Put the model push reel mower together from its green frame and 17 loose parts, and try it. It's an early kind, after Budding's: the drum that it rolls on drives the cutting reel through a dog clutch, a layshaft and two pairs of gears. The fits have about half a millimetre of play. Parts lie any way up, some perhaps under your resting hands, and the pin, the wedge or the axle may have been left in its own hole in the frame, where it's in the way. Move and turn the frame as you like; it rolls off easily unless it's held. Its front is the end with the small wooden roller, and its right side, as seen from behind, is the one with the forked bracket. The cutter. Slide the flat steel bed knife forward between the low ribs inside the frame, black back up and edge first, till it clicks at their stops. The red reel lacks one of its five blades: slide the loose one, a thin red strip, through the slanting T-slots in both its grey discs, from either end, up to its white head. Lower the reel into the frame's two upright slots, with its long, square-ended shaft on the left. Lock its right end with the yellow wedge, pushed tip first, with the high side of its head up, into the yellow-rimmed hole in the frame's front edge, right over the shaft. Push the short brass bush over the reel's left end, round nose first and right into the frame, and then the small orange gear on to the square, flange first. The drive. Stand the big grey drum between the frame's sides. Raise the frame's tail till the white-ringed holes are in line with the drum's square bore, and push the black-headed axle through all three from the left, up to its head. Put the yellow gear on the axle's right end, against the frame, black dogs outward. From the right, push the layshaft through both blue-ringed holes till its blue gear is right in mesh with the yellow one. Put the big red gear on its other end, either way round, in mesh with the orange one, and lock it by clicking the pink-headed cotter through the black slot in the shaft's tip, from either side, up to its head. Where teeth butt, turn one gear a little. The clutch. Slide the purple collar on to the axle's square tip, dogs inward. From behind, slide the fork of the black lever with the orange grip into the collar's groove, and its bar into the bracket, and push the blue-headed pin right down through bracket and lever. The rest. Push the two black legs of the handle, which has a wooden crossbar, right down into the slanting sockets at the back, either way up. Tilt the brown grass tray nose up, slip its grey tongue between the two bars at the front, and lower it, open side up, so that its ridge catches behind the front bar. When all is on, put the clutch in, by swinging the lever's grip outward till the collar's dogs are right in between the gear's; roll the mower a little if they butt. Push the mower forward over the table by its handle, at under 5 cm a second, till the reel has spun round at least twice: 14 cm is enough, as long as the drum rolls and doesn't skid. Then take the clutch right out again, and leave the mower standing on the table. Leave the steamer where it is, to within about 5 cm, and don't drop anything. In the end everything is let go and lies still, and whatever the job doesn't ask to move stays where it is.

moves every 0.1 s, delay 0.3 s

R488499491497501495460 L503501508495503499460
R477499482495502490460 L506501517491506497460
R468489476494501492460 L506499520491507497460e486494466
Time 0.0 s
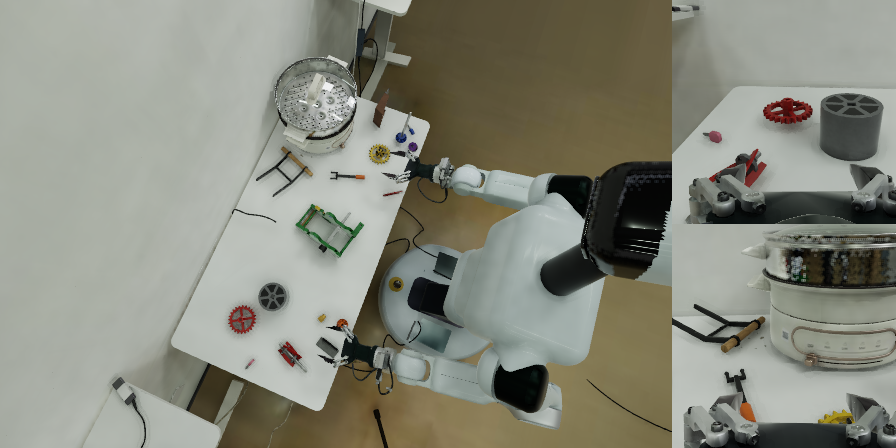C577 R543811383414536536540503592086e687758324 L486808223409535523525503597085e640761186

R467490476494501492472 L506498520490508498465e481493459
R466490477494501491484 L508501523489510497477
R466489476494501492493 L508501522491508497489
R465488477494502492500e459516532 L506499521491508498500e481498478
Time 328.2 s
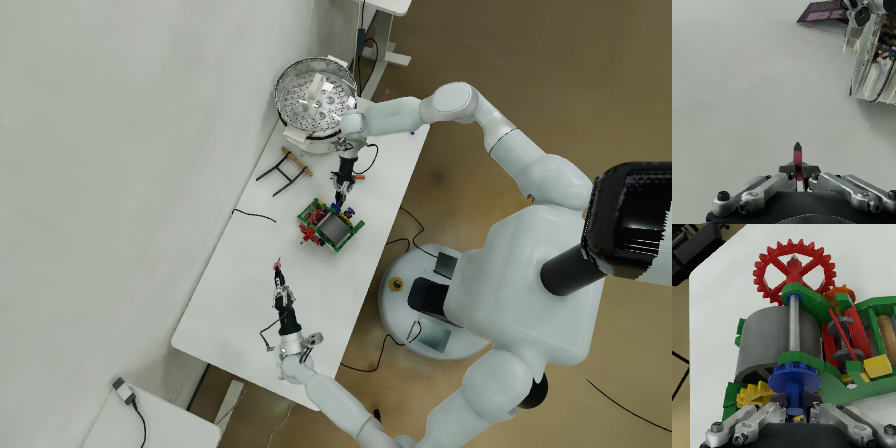C577 R501813339482560422438554556015e586714385 L456761282484490598517598513007e537736159

L509499512486506511495e488476496
L510500511485506511495
L508499511485505512495
L509498511486505512495
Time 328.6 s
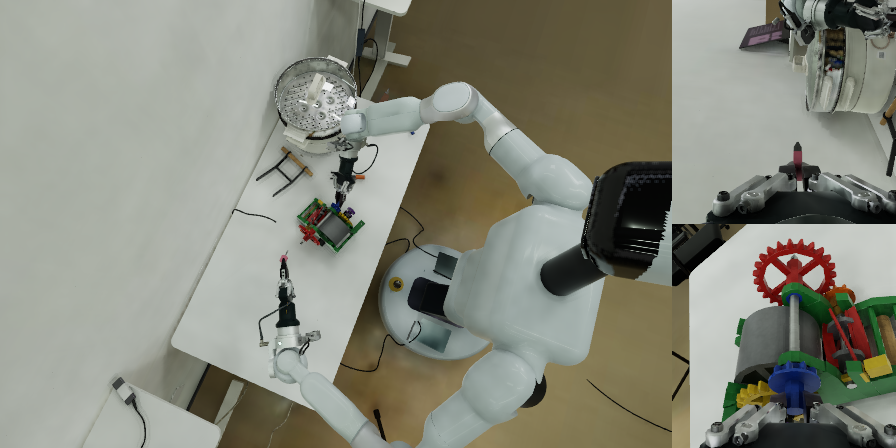C577 R501813339482560422438554556015e586714385 L460762287492507599504600493007e534731158

L508498511486505512495
L508499511486505512495e490481501
L506498511487504512495e490480501
L506500509486504513495
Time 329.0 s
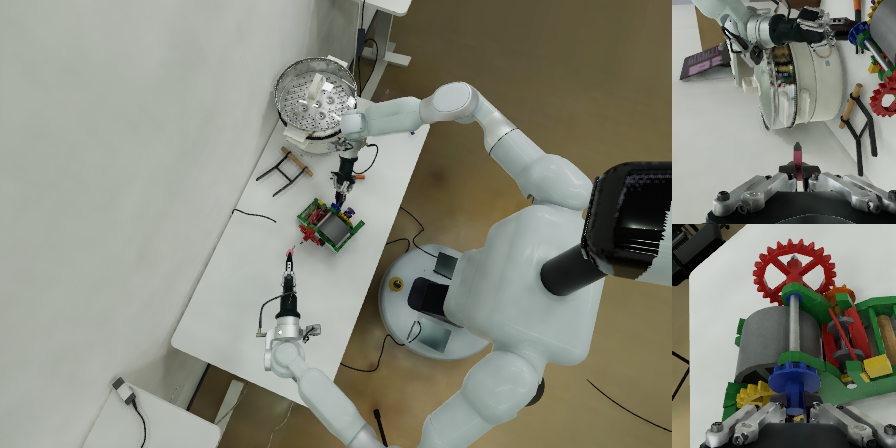C577 R501813339482560422438554556015e586714385 L464764292497531595484594469007e530724158

L507501509486504513495
L506501510486503513495
L507504511487503513495
L507506511487503513495
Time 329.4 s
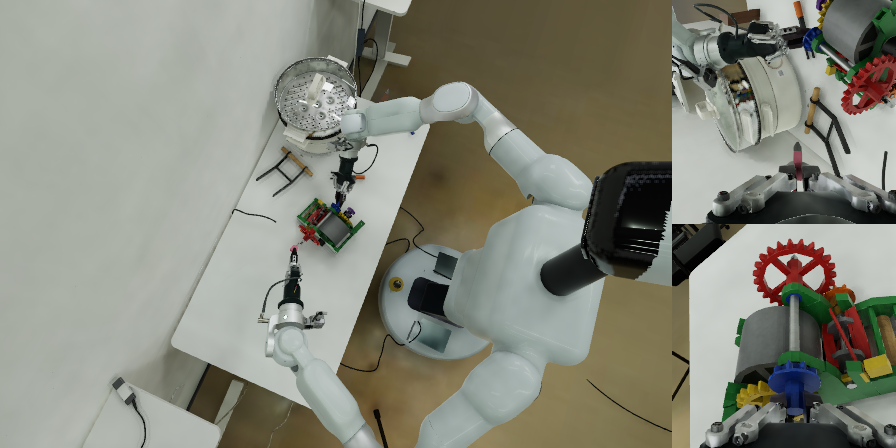C577 R501813339482560422438554556015e586714385 L467767295494551586466580451007e527719159

L506510510487503513495e488488509
L506511511488503514495e488488511
L505515509487502514495
L506517510488502514495
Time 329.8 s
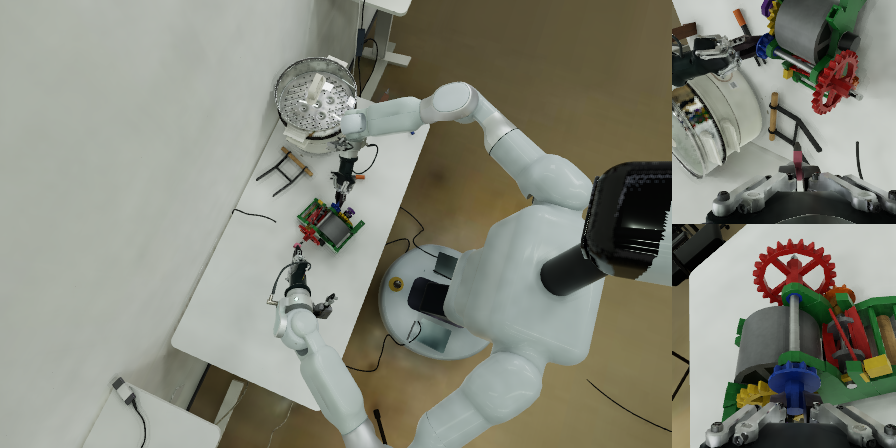C577 R501813339482560422438554556015e586714385 L469770299487563576452564439007e524717162

L505519511488502514495
L505523510488501514495
L505525510489501514495
L506528509489502513495e489506522
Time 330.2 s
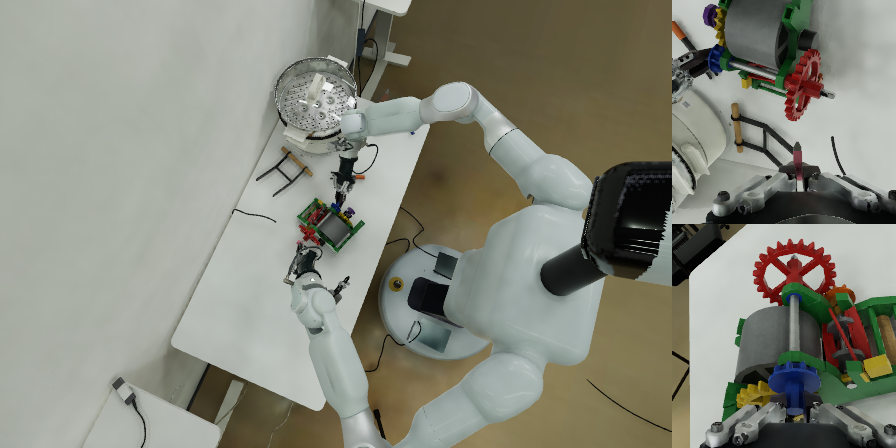C577 R501813339482560422438554556015e586714385 L469780302472574561439535429007e519716169

L506518505493501507495e493502514
L504514505495500507495
L498514504495500509495
L505519506495501506495
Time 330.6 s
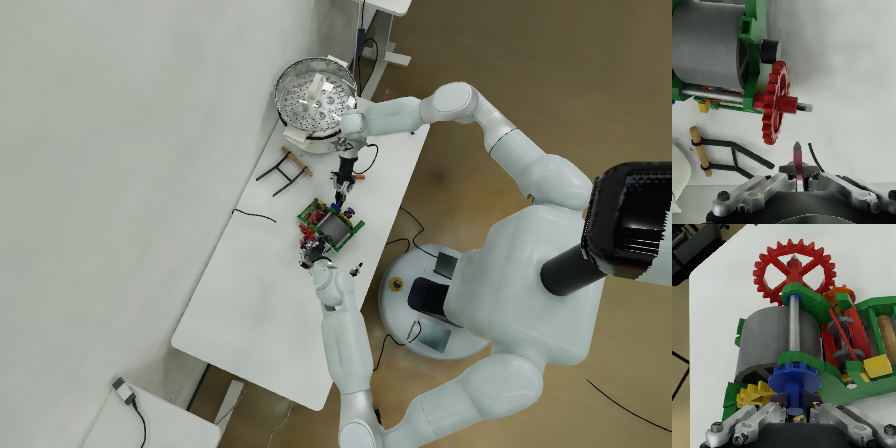C577 R501813339482560422438554556015e586714385 L472789305463577552434517427007e516719176

L501514502496500505495
L499511502498499503495
L498510501
L498508500
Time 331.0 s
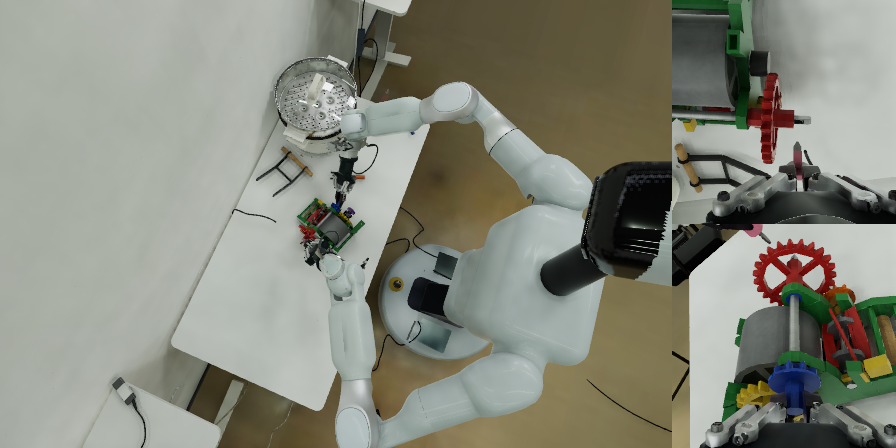C577 R501813339482560422438554556015e586714385 L472795307454575547432505427007e514721181

L498507500500500501495
L498507501
L499508501
L498506501
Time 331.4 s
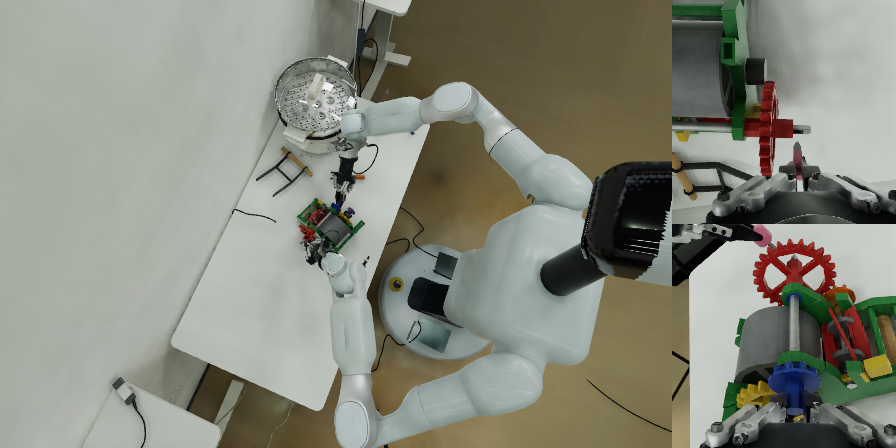C577 R501813339482560422438554556015e586714385 L471798307453575547433503426007e514723182

L498503500
hold
hold
hold
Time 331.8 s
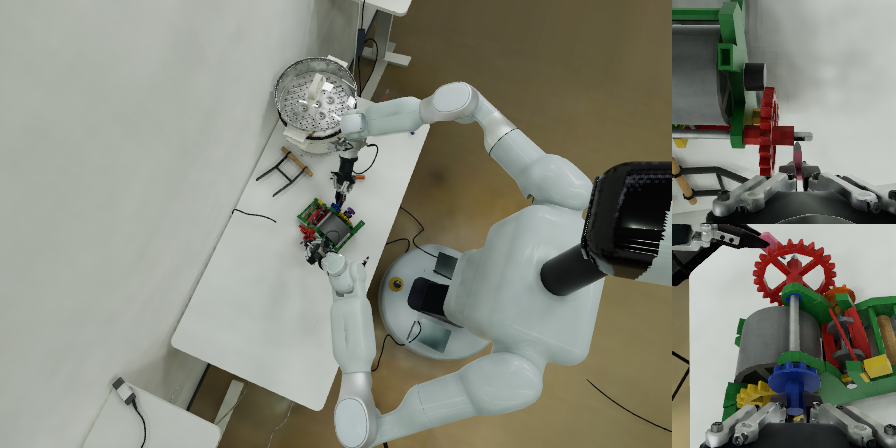C577 R501813339482560422438554556015e586714385 L471800307453575547432503426007e514724183

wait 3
L498503501499500501495
L497505501499500502495
L499504501
L500504501
L499504501
L500504501
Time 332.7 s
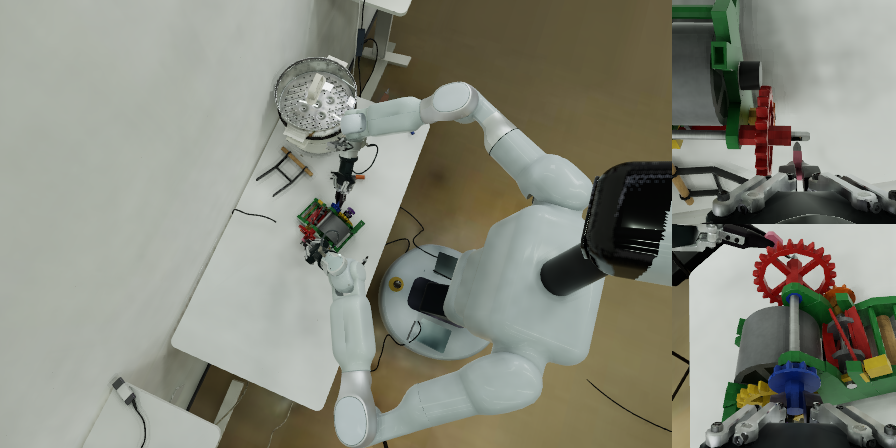C577 R501813339482560422438554556015e586714385 L470802307451574546432502426007e514724184

L500505501
L500505502
L500506502
L500504501
